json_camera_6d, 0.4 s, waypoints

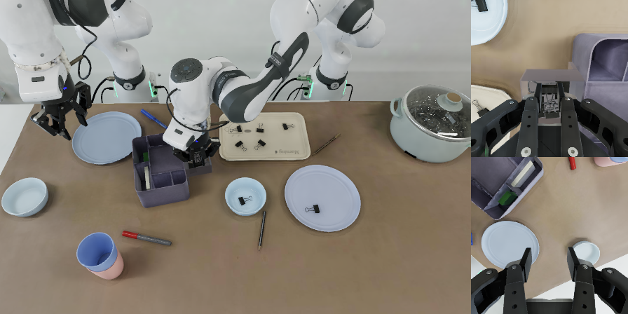R -379 -67 769, -8 59 81, -51 67 -54, 48. L -110 15 969, -2 58 81, -97 19 -15, 24. Camera 886, 2 -58 -81
{"right": {"position": [-0.379, -0.067, 0.769], "rotation": [0.857, 0.452, -0.247, -0.509, 0.672, -0.538], "gripper": 0.048}, "left": {"position": [-0.110, 0.015, 0.969], "rotation": [0.240, 0.791, -0.562, -0.971, 0.186, -0.153], "gripper": 0.024}}

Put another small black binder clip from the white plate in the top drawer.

{"right": {"position": [-0.379, -0.067, 0.769], "rotation": [0.857, 0.453, -0.247, -0.510, 0.671, -0.538], "gripper": 0.049}, "left": {"position": [-0.109, 0.012, 0.967], "rotation": [0.236, 0.797, -0.556, -0.972, 0.180, -0.154], "gripper": 0.000}}
